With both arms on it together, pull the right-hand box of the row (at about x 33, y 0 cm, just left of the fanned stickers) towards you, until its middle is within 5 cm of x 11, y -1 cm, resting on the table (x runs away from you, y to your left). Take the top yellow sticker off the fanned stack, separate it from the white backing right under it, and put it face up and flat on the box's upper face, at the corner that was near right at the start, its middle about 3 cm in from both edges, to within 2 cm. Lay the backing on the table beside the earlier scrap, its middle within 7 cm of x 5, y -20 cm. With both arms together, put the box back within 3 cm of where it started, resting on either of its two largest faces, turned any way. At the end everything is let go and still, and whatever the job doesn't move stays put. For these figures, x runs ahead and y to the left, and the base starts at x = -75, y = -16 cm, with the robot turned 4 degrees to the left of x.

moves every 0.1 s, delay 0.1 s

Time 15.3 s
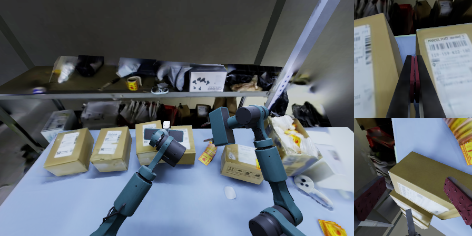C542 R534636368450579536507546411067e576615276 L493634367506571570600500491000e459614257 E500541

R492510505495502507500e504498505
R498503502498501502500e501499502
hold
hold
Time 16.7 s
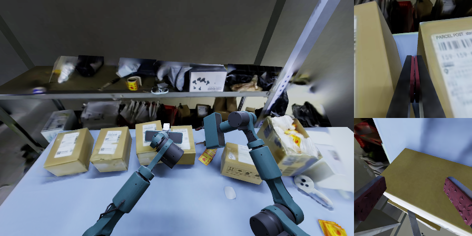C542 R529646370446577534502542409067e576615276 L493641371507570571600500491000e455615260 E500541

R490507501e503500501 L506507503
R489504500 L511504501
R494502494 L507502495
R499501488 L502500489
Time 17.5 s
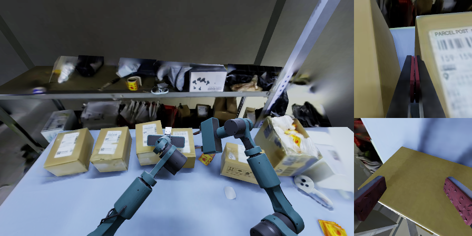C542 R526649365447577534502542409067e576618271 L495644367506570571600500492000e456617256 E500541

R500500486 L502501486e496507493
R500500486 L502501486e496507493
R499500486 L502501487
R499500486 L502501487
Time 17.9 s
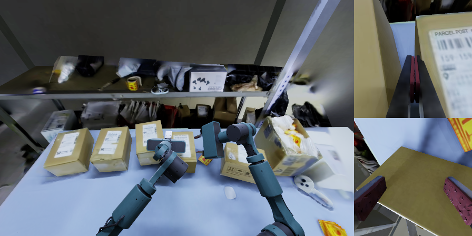C542 R527649359447577534502542409067e575621266 L495644361506570571600500492000e455620252 E500541

R500501486 L502501486
R500500486 L502501486
R500500487 L501501486
R499500487 L501501486
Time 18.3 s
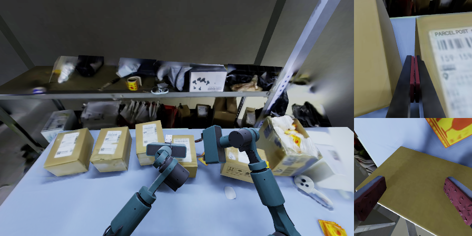C542 R527649353447577534502542409067e574624261 L496644355506570571600500492000e455621248 E500541

R499500486 L502501487
R500500486 L502501487
R499500486 L501501486
R499500486 L501501486
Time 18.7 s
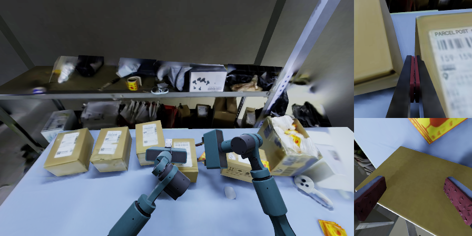C542 R527649347447577534502542409067e573626256 L496644350506570571600500492000e455623243 E500541

R500500486 L501501486
R499500487 L502501486
R499500487 L501501487
R499500486 L501501487
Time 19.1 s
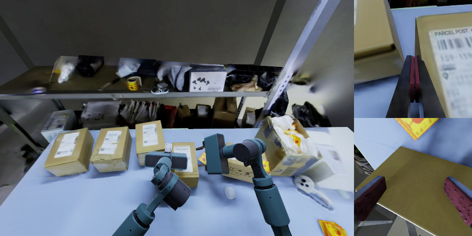C542 R527649341447578534502542409067e572628251 L496644344506570571600500492000e454625239 E500541

R498500486 L501500487
R498500486 L500500486
R498500486 L500501486500503500500e502501482
R498500487 L500501487500506500500e501502481
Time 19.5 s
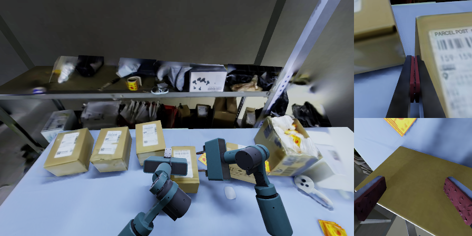C542 R527649335447577534502542409067e571629246 L496644338506570571600500491000e453626235 E500541

R497500487 L499501487499506499500
R497500487 L499501487499506499500
R497500486 L499501486500507500500
R496500486 L499501486500507500500
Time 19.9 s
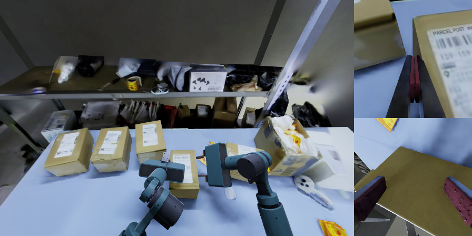C542 R526649329447577534502541409067e570630240 L495643332514571569598500481000e452628228 E500541

R496500487500501501500 L499501487500507500500e498502484
R496500487 L499501487500507500500e500500482
R496500486 L499502486499506499500
R496499486 L499501487500507500500
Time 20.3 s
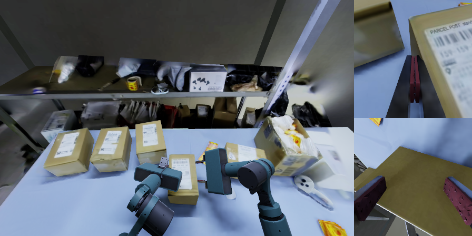C542 R525649324447577535501542409067e568630235 L494643327520571568596500472000e449629222 E500541

R496500487 L499501487500507500500
R496500487 L499500487500507500500e497501486
R496499487 L499501486500507500500e499499484
R496500487500501500500 L499501486499506499500
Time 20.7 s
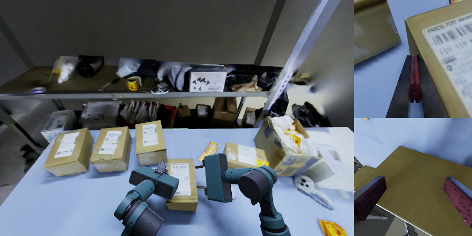C542 R524649318447577535501542409067e567631229 L493644322526571566593500463000e446631218 E500541

R496500487 L499500487500506500500
R496499486 L499500487500507500500
R503499492 L494500492500508500500
R510499498 L490500497500509500500e496501497
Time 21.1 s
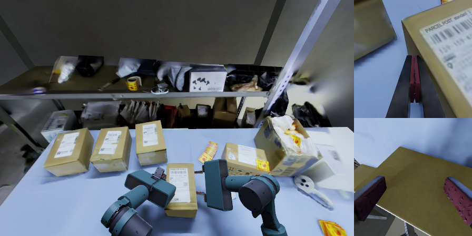C542 R523650313447577535500541409067e566630224 L491644317533571563589500454000e443632215 E500541

R513493509497504495500 L492493499500511499500e501500504
R514486518495509489500 L495486499499513499500
R514483521495510487508 L495484500500513500500
R513483521495509487508 L496484501500513500500
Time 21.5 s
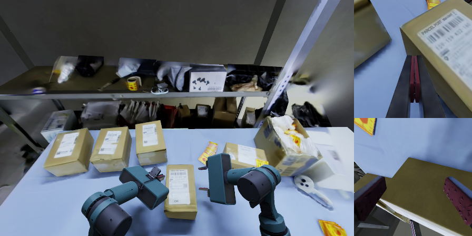C542 R529645318461585534495535407072e564628235 L489639315546570554576499435000e442633220 E500541

R514483521495509487506 L496484500500514500500
R514483521495510487500 L495483500501513500500e504497524
R514483521495510487506 L495484501501513500500e505496524
R514483520494509488505 L496484500500513499500
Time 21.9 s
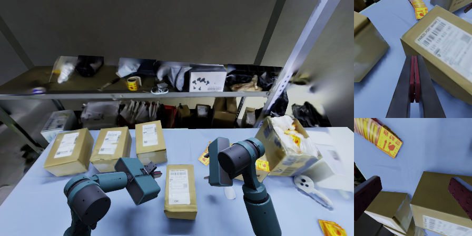C542 R535639326481593531489530405079e560622249 L487633315555571545563500422000e442633229 E500541

R507489512497505493500 L497490501500507499500
R501496504 L499497501
hold
hold
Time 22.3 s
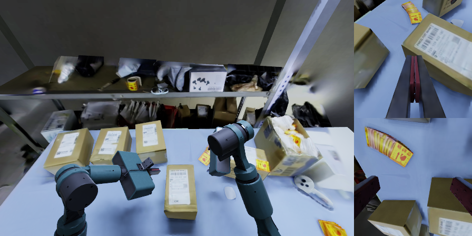C542 R538635330491595529485528405082e559617258 L486629315560570540556499417000e442632235 E500541

hold
R499502502499501500500e501500502
R498508509498506500500e503498507
R497517518497511499500e506497512
R498524524497515498500e509495517
R501529526496519498500e510494519
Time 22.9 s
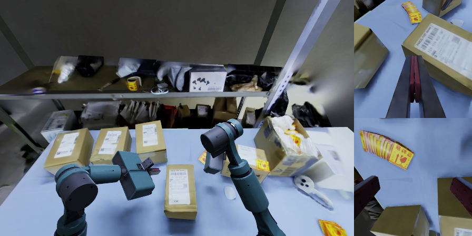C542 R536641335495596526473524407082e561616262 L486629315560570540556499417000e442632235 E500541

R506533526495521498500e510492521
R509532524496521498500e511492520
R512529519497520498500e510492517
R512523514498516499500e508494513
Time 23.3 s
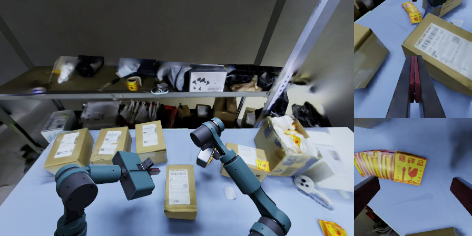C542 R540656346506598519441519421082e565613270 L486629315560570540556499417000e442632235 E500541

R508513509499509499500e505496509
R503504504499503500500e501497504
hold
hold
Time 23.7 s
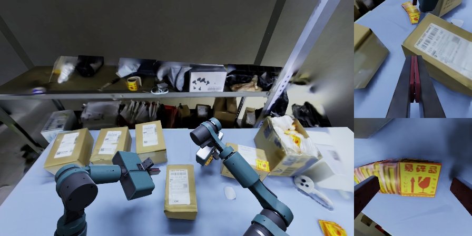C542 R542660349508598517435518426082e567612273 L486629315560570540556499417000e442632235 E500541

hold
hold
R499501500
R498502500
R499503500
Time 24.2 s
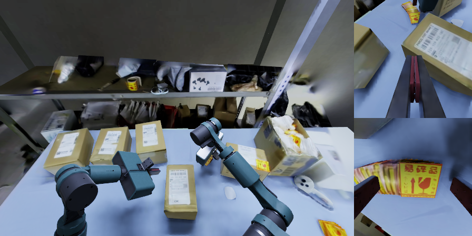C542 R542660349508598517435518426083e567612273 L486629315560570540556499417000e442632235 E500541

R499502500500501500500
R498502500
R498502500
R498502500
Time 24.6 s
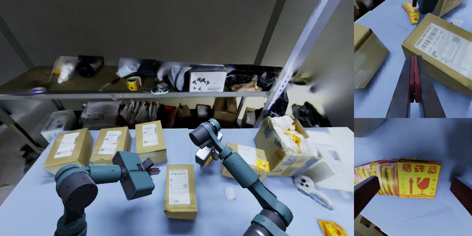C542 R541661349508598517435518426083e566611273 L486629315560570540556499417000e442632235 E500541

R498502501500501500500
R498502500
R498502500
R499503501
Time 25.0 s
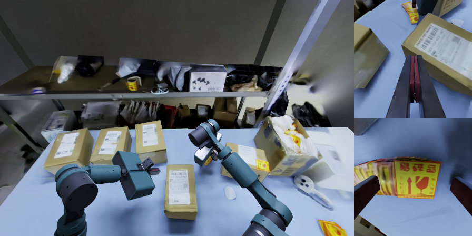C542 R541662349508598517434518427083e566611273 L486629315560570540556499417000e442632235 E500541

R498502500500501500500
R498502500
R499502501
R499503500
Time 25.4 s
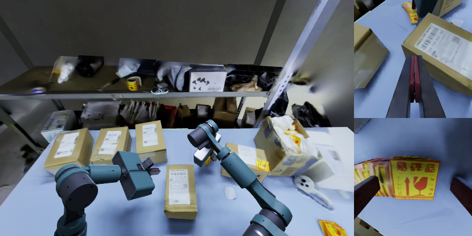C542 R540663349508598516434518427083e566611273 L486629315560570540556499417000e442632235 E500541

R499503500
R500503500
R500503500
R500502500
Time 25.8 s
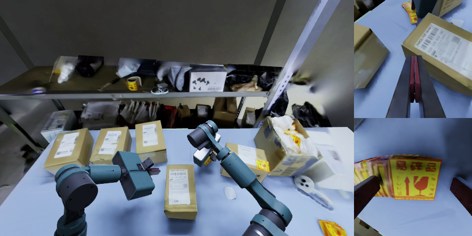C542 R540663350508598517434518428083e566611273 L486629315560570540556499417000e442632235 E500541

R500502500
R500500500
R500500500
hold
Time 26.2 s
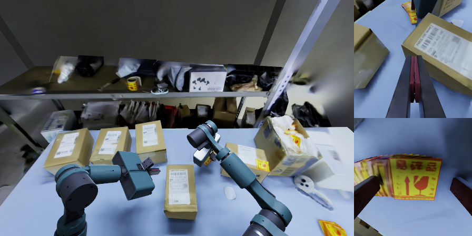C542 R540663350509598517434519427083e566611273 L486629315560570540556499417000e442632235 E500541

hold
R499500500500500500495
R500500500500500500495
R500500500500500500493
R500500500500500500493
R500500500500500500493
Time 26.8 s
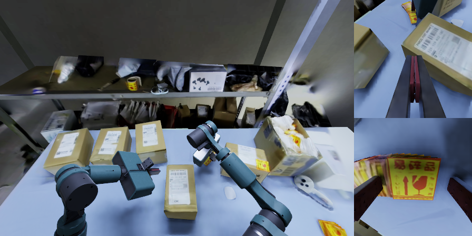C542 R539663349508598517434518427075e566611273 L486629315560570540556499417000e442632235 E500541

R500500500500500500493
R500500500500500500493
R500500500500500500493
R500500500500500500493
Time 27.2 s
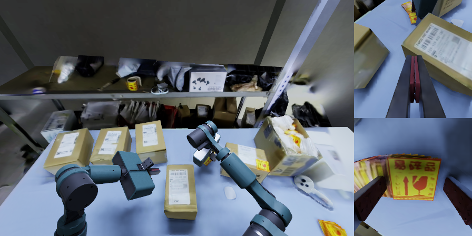C542 R540664349508598517434518427065e566611273 L486629315560570540556499417000e442632235 E500541

R500500500500500500493
R500500500500500500493
R500500500500500500493
R500500500500500500493
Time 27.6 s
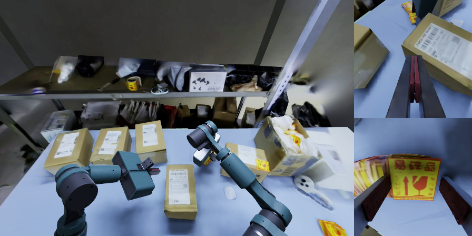C542 R540664349508598517434518427054e566611273 L486629315560570540556499417000e442632235 E500541

R500500500500500500493
R500500500500500500493
R500500500500500500495
R500500500500500500495
